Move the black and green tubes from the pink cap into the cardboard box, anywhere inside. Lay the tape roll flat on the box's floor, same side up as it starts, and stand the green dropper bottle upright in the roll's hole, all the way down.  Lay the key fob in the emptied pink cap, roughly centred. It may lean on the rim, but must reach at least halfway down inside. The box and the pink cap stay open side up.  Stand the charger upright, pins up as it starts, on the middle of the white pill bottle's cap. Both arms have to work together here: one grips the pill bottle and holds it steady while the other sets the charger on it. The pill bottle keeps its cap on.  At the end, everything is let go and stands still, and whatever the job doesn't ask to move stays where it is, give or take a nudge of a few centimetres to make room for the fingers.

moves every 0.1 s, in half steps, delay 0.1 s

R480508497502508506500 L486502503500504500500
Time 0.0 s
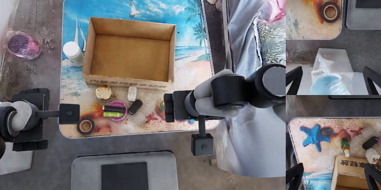C575 R536639274502600501400502494089e599572220 L445639265500600498508498400089e393551210

R461514491503518512500 L469504510502510500500
R431526479504536526500 L441510516502522502495
R419532478506550534500 L423514519502530502495
R416538474505562540484e496434496 L415514518502534502493e500464466
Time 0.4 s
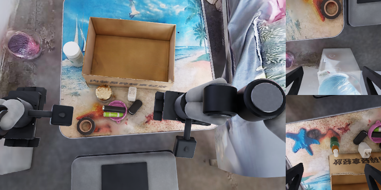C575 R523645272486599505403485519089e600572218 L437641268501600499492499400084e393548206

R423526487511568543484 L415512518502534502500e502470474
R425510515521576546473 L431506519504524502500
R426516503517574545482 L449502519504514502500
R420520501515572547475 L473500512502506500500
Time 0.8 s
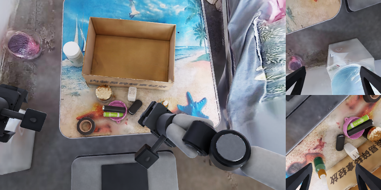C575 R510652269465590526434457562052e597573216 L424644271500600499473499404080e393544202

R416524496515570549485 L490500503
R415536486511572551487
R411546480506572553495e424668465
R417556488505566546500e405660449
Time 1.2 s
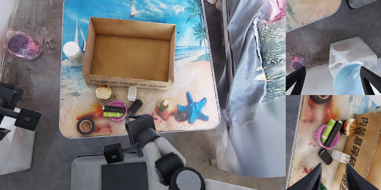C575 R494659269459572557491435576032e588598211 L423644271500600499473499404080e392544202

R418556496505558542500
R443548506506544530500
R462546499501528520500
R484522503499514510500
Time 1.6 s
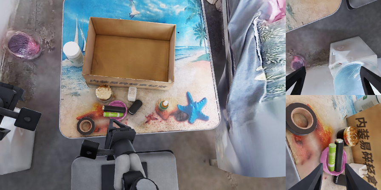C575 R482669269464561571528435570031e572620201 L423644271500600499473500404080e392544202

R496506504500506504500
R498496502
hold
hold
hold
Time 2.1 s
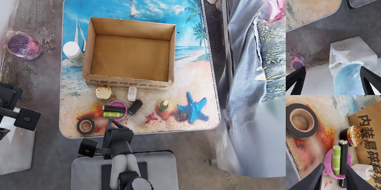C575 R482671269466561571530435570031e569622199 L423644271500600500473500404080e392544202

hold
hold
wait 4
R493504514
R488510527502502498500
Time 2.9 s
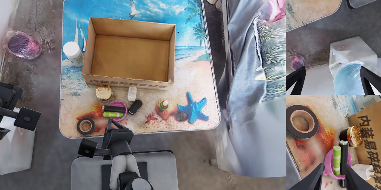C575 R481670270465560572531435570031e568623199 L423644271500600500473500404080e392544202

R488518535
R488520533
R492514530
R495514520e482510497
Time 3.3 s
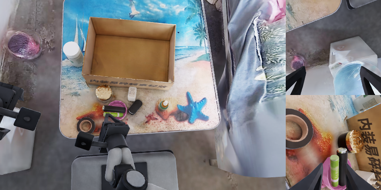C575 R479674275466560573532434569031e564625200 L423644271500600500473500404080e392544202

R497514518e484510493
R495516512
R496514504
R500508500
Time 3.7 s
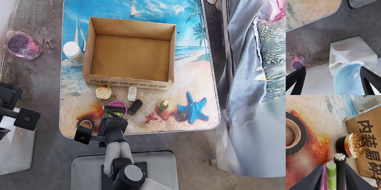C575 R477675278466560573532434569031e562627200 L423644271500600500473500404080e392544202

R502506500500498496476
R504506500500498496476
R504506500500500496489
R504506500498500498494
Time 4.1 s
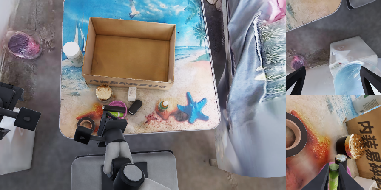C575 R477675278466559573531434568014e562627200 L423644271500600500473500404080e392544202

R502504500500500498494
R500504498500498498494
R502504500
R502504500
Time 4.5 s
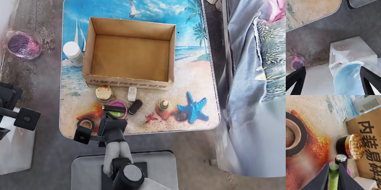C575 R477675279466559573531434568013e561627201 L423644271500600500473500404080e392544202

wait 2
R492490499
R484478499
R482464499496500500490
R482452505496500500490
R494428528488500493490
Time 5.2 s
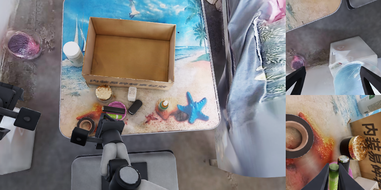C575 R475672277467564570528436572013e561625206 L423644271500600500473500404080e392544202

R505416540479500489490
R527398576465498480490
R546400593450496471490
R560406614446494466490
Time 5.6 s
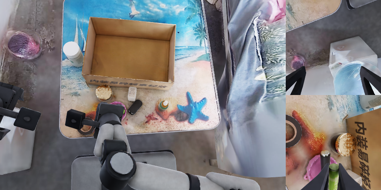C575 R481660285479587544518459590013e561612228 L423644271500600500473500404080e392544202

R566424619442492466490
R576458617448494466490
R574480613456494471490
R560522594475496484490
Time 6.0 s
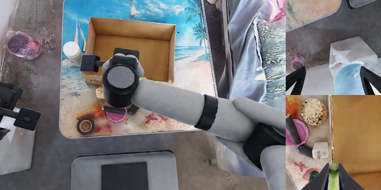C575 R498653308501600504510496599013e558587253 L423644271500600500473500404080e392544202

R549550581492496495490
R533592550
R522616528
R500606506
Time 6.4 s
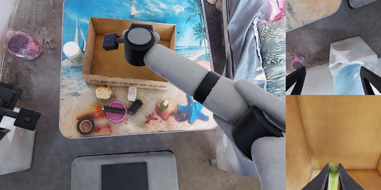C575 R509668322504600500509500600013e552586255 L423644271500600500473500404080e392544202

R486584497
R484552501e477538490
R486532503e485528491
R488518499
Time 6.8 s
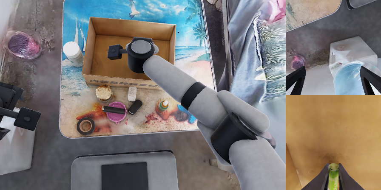C575 R508680322504600500508500600013e548594254 L423644271500600500473500404080e392544202

R490510497
R492500501504500502514
R492498503504500502514
R492500501502498502511
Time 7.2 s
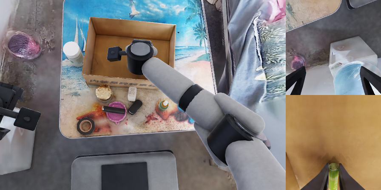C575 R507682321503600499508501600024e547595253 L423644271500600500473500404080e392544202

R492498501
R496500502
hold
hold
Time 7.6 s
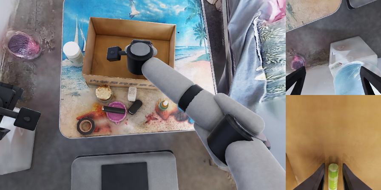C575 R507682321503600500508500600025e547595253 L423644271500600500473500404080e392544202

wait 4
R500478500
R500458500
R498420494500500504500
R503394492500500506500
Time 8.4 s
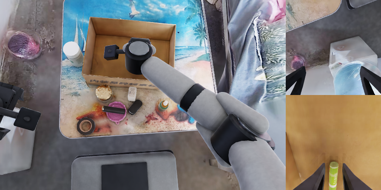C575 R505674320500600500507500600025e551592253 L423644271500600500473500404080e392544202

R492380475501498510505
R481380455501498512505
R463416421499496516508
R454446405499496516506
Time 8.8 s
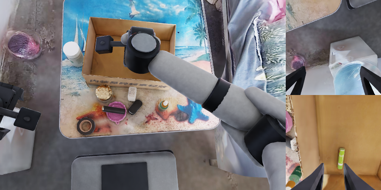C575 R498650312489599502504498600031e561587252 L423644271500600500473500404080e392544202

R445496388499496516506
R438532380497496516500
R443562390493498514500
R450570410495498512500
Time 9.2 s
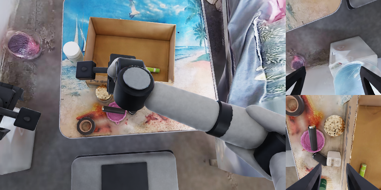C575 R486653290478598501500499600035e565593247 L423644271500600500473500404080e392544202

R467564448497500508500
R476554466
R491530489
R498512496
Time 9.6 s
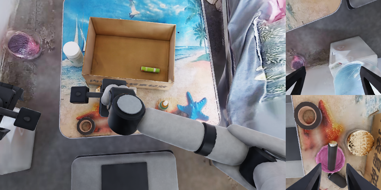C575 R481663283475597500501500600035e564602242 L423644271500600500473500404080e392544202

hold
hold
R496520498500504500500
R490538495500510498500
R489552491498510498500
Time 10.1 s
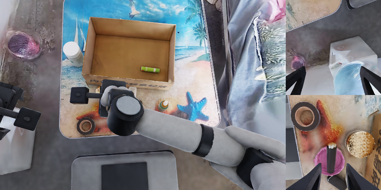C575 R480667283475597502503499600035e562604240 L423644271500600500473500404080e392544202

R486552493498506500500
R490540495
R494530498
R494520504
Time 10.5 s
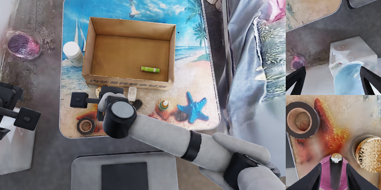C575 R478675281475597502506500600035e558609238 L423644271500600500473500404080e392544202

R494522500
R496514500
R500506500
R500502502500502500474
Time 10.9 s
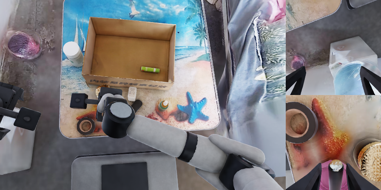C575 R477677281475597502506500600035e557611237 L423644271500600500473500404080e392544202

R502502500500500500474
R502502500500500498486
R502502500500500498491
R502500500500500500491
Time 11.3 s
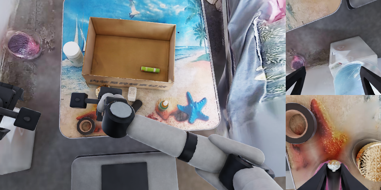C575 R477677282475597502506499600019e557610238 L423644271500600500473500404080e392544202

R502502500500500500491
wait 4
R490484501
R478466500
R474440504500498498490
R471418510502492498490
R484396531504488494490
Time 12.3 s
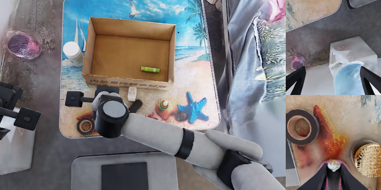C575 R474669282477597502505499600019e555605243 L423644271500600500473500404080e392544202

R499386544505484490490
R527398574507480486490
R548420591505478484490
R579466604503478480490
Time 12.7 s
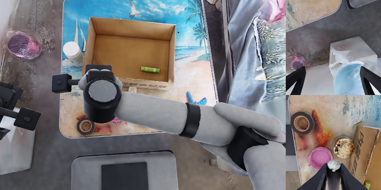C575 R477650294485599501490497599019e556589252 L423644271500600500473500404080e392544202

R595490611505478478490
R595516603505476478490
R593530601505476480490
R588550590503476480490
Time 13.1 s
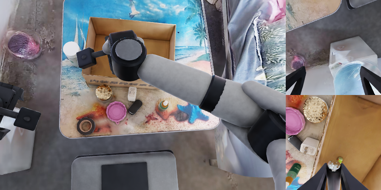C575 R495653315498600503472497596019e557580255 L423644271500600500473500404080e392544202

R582564584503478480490
R560580566503480486490
R539592553503482490490
R518596523498488494490
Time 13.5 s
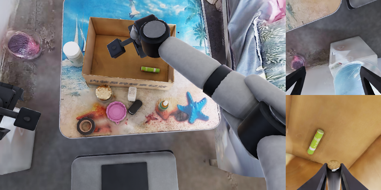C575 R513668332511599507459498591019e552582257 L423644271500600500473500404080e392544202

R500586504498492498490
R482558499500494500490
R480538497
R488516499
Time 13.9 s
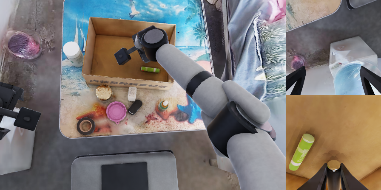C575 R513681332513599507456500590019e544588257 L423644271500600500473500404080e392544202

R494506500
R496500500500500502514
R496500500500500502513
R496500500500498502510
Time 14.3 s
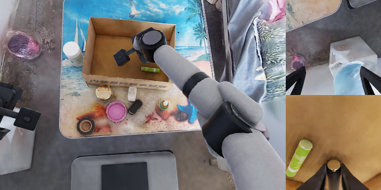C575 R513682332513599507456500590029e543588257 L423644271500600500473500404080e392544202

hold
hold
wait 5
R498482500 L520510499
R500464500 L542518497500498502500
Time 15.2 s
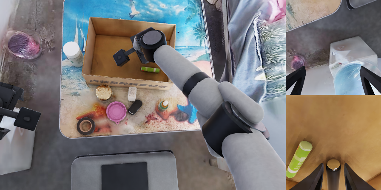C575 R511681332511599507455498589030e545587257 L422644271500600500473500404080e393546203

R511436489498490498500 L579536493500494500500
R523412484498480498500 L611548488500494496500
R539404459498464500506 L625560488500490496508
R549406433496452500506 L631566489500488498508
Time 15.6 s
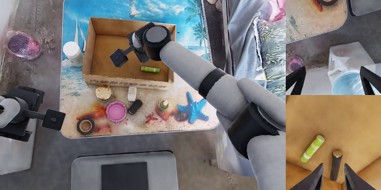C575 R510666327507600507440498580032e557580255 L439652270498600501482500402083e394555212

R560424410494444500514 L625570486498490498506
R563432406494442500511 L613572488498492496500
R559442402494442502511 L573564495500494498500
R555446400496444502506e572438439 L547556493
